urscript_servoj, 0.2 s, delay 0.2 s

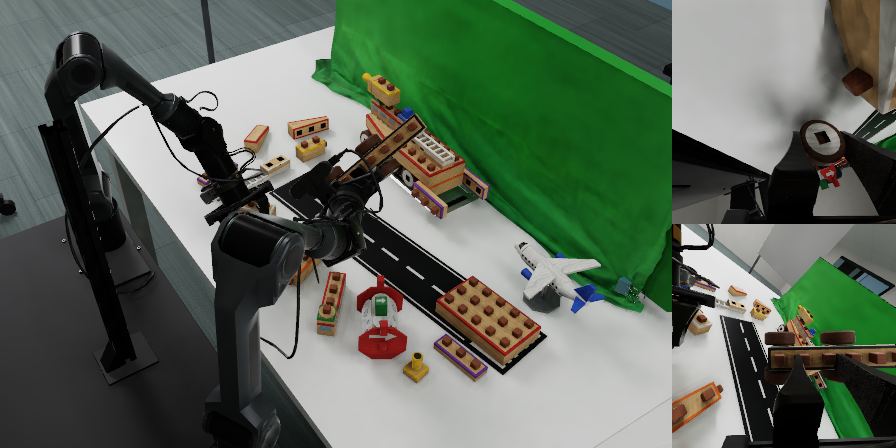R joints 27 99 -51 -42 -38 -16, 384 -4 190, 61 76 -22, 65 -32 69, 45. L joints -17 90 -34 -58 31 -48, 246 122 31, 18 -52 -83, 96 -8 26, 51. Camera -192 -832 994, 41 62 -67, 84 -55 0
servoj([0.4652, 1.7332, -0.8922, -0.7369, -0.6566, -0.2736]) # right
rq_move(140) # right
servoj([-0.3037, 1.5777, -0.5990, -1.0126, 0.5393, -0.8379]) # left
rq_move(124) # left

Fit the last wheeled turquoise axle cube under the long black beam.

rq_move(255) # right
servoj([-0.2957, 1.5070, -0.6506, -0.8615, 0.6166, -1.0084]) # left
rq_move(228) # left
